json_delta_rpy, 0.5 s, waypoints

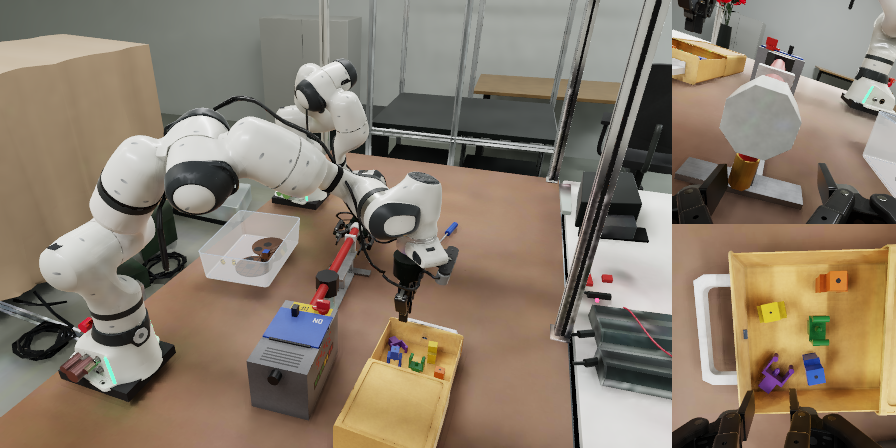R 593 -230 137, 0 0 -100, -5 -100 0, 36. L 314 136 61, 0 -99 -17, -95 -5 31, 79. Camera 767 -1175 890, -31 83 -47, 94 35 0

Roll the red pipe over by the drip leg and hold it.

{"right": {"grip": 0.41}, "left": {"position": {"x": -0.4, "y": -13.1, "z": -4.0}, "rotation": {"roll": 0.1, "pitch": 0.0, "yaw": 0.2}, "grip": 0.27}}
